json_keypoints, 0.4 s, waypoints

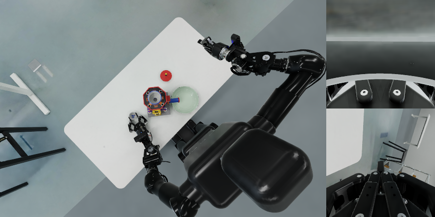R 469 -366 315, 87 0 -50, 50 17 85, 0. L 470 200 26, 95 -18 -26, 19 98 0, 51. Camera 274 85 1173, 8 -6 -99, -69 -73 -1
{"right": {"points": [365.7, -365.6, 374.9, 464.5, -367.6, 306.2, 474.4, -364.3, 323.3]}, "left": {"points": [355.9, 221.8, 57.0, 476.4, 234.9, 25.8, 463.0, 164.8, 26.0]}}

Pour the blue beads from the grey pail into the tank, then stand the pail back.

{"right": {"points": [365.9, -365.8, 375.0, 464.8, -367.6, 306.3, 474.7, -364.3, 323.4]}, "left": {"points": [358.4, 222.2, 80.1, 475.1, 216.0, 48.9, 469.4, 185.5, 49.1]}}
